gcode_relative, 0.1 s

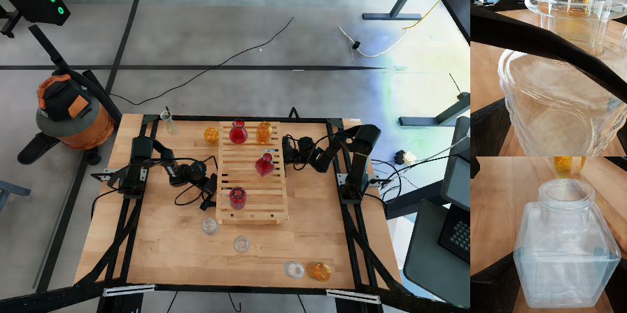R 159 -119 29, 18 92 -35, 98 -20 0, 55. L -46 53 31, -46 -84 -28, -88 48 0, 71. Camera -255 21 927, 42 1 -91, 2 -100 0

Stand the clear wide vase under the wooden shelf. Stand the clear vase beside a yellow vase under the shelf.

T1 G91 G1 X0.4 Y-0.3 Z0.0 A0.0 B0.0 C0.0 S40.3
T2 G91 G1 X0.0 Y0.0 Z0.0 A0.0 B0.0 C0.0 S53.1
